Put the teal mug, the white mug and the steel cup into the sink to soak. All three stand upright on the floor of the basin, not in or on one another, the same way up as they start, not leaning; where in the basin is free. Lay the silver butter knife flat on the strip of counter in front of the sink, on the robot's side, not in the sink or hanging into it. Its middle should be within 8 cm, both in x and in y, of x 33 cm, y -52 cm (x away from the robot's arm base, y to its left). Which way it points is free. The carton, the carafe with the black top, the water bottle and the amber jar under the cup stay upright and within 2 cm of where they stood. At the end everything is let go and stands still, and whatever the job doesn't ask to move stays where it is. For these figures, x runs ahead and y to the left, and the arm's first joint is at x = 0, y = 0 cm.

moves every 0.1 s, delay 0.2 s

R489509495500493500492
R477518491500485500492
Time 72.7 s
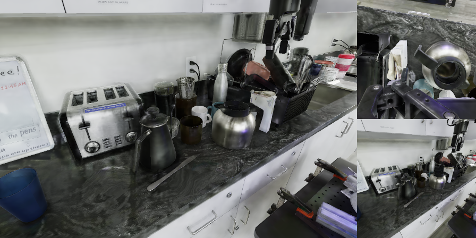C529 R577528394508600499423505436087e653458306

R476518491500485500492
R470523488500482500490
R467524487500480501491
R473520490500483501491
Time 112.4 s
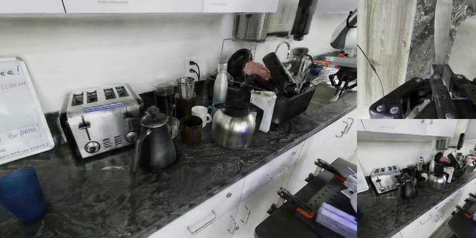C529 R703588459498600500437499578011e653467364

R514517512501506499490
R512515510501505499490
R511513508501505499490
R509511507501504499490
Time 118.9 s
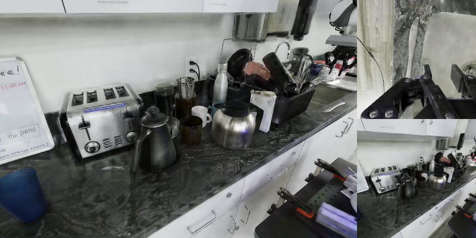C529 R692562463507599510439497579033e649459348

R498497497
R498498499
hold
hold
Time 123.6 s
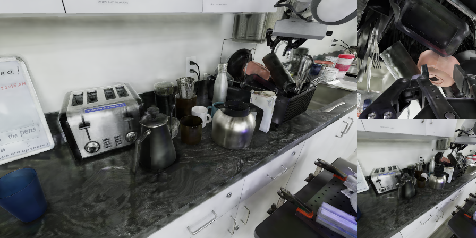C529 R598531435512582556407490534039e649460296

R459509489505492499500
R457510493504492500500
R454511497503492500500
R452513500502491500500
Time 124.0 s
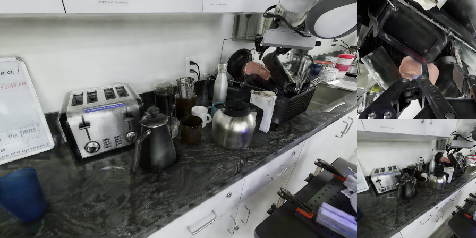C529 R585534431508578562404489525039e647460295

R450514504501491500500
R449512507500491500500
R448510511499491500500
R448509514498491501500
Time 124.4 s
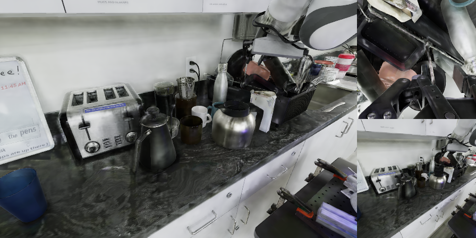C529 R572538429501576565402488515039e644459298

R447508517498491501500
R448508518498492501500
R447509519497492501500
R447509520497491501500
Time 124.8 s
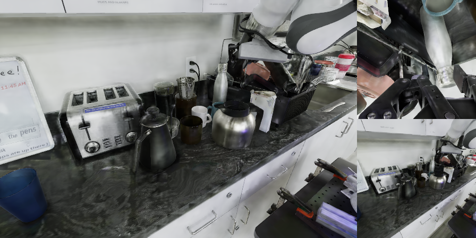C529 R558540429494576564401488505039e640457307

R447509520496491501500
R447509522496491501500
R447510523496491500500
R450510523496491500500
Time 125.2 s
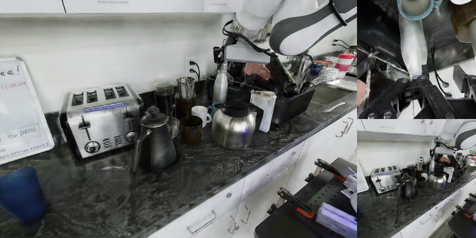C529 R544543432488578562401487497039e635456318

R461508521497493500500
R468508521497494500500
R473507519498494499500
R476506518498494499500
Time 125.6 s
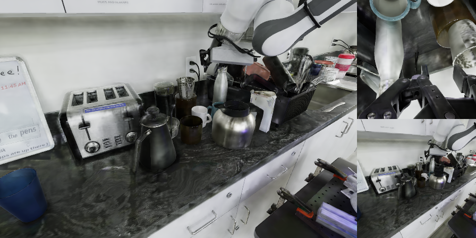C529 R531546435483580558401486490039e630456330

R478506516499495499500
R480505514499496500500
R483504513499496500500
R484503512499497500500
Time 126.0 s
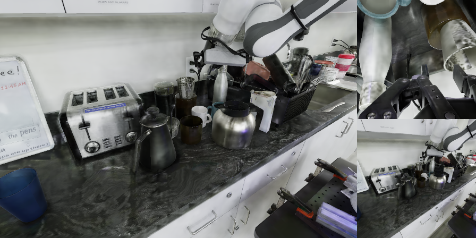C529 R526548439481580556402486486039e628458337

R485503511499497500500
R485502511499497499500
R486503510499497499500
R489502509
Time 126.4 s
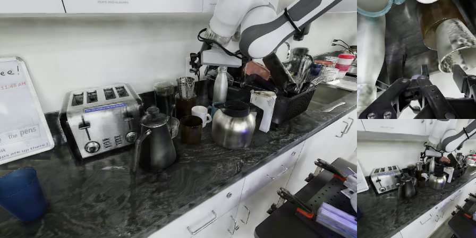C529 R523550440479581555402486484039e626459341

R492501508
R494500507
R495499506
R495499506
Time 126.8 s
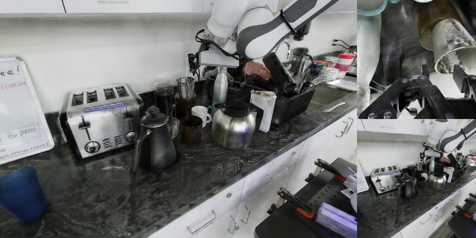C529 R521550441478581555403486483039e625459343

R495499506
R496500505
R498501504
R499501503
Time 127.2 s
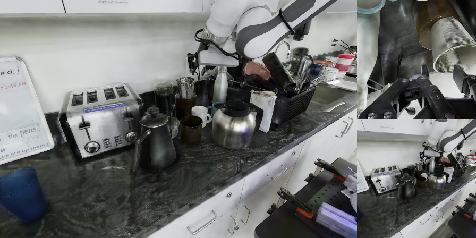C529 R520550442478581555403486482039e625459344

hold
hold
R502499500
R502499499
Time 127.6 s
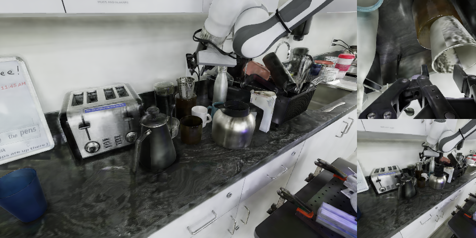C529 R519550443479581554403487482039e625460345

R502499499
R502499498
R502499498
R502499498
R502499499
R502499499
R502499499
R502499499
R502499499
R502499499
R502499499
R502499499
R501507503
R499514508
R498520511
R495524515
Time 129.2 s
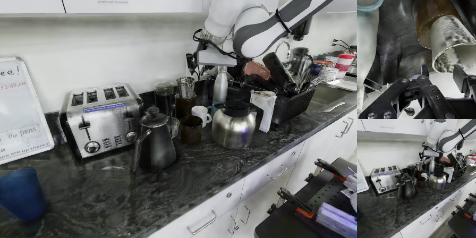C529 R519551443479581554403487482039e625460345

R491526516
R487526517
R484522516499500503500
R483519516499500504500
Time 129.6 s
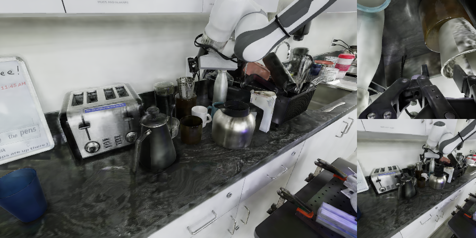C529 R521555445481582554402489482039e624461348

R483517514500500503500
R483517513500500503500
R483516511500500503500
R483514510500500503500
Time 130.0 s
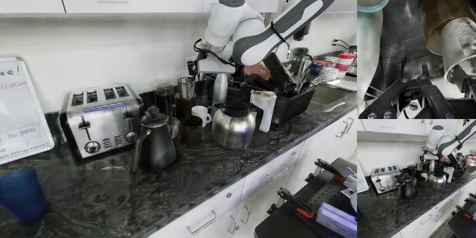C529 R521559448481582554402489482039e623463352

R484513509500500503500
R485512509
R486510507500500503461
R486508506500499503461
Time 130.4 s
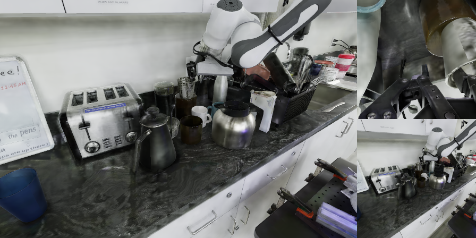C529 R520561449481582554402488482039e622464354

R487506505500499503461
R487504505500500502476
R488503505500500502491
R488501505500500502491
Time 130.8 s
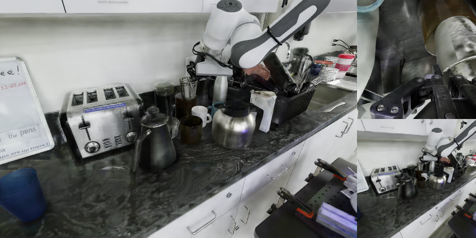C529 R519561450480582554402488482009e622464355

R492490499500500502491
R496479494
R508474486500498502491
R520471478500497501491
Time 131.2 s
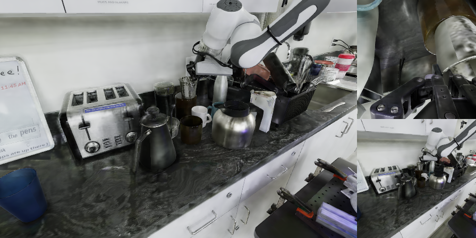C529 R519561450480582554402487482009e622464354

R531474473500497501491
R540478471500497501491
R545480471500496501491
R545482472501496501491
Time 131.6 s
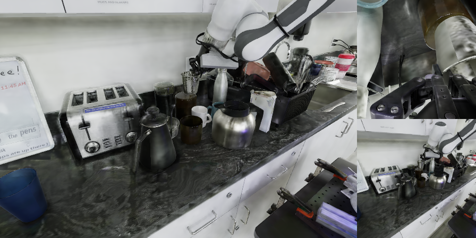C529 R523553446478582553403487479009e625460346

R546482474501497502491
R546481476501497502491
R543481478501498502491
R531483482502498502491
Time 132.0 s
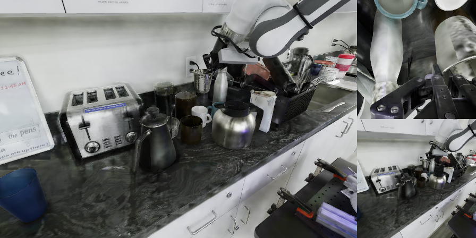C529 R536549439476583551404488475009e631456331

R523484484502499503491
R518486486501499504491
R515487489500498504491
R513487491500498504491
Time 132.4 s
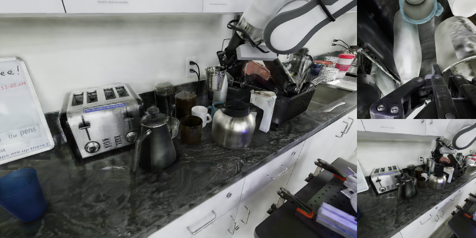C529 R547546434476582551404489473009e636456319

R510488492500499503491
R507489493500499503491
R506490493500499503491
R505491493500499503491
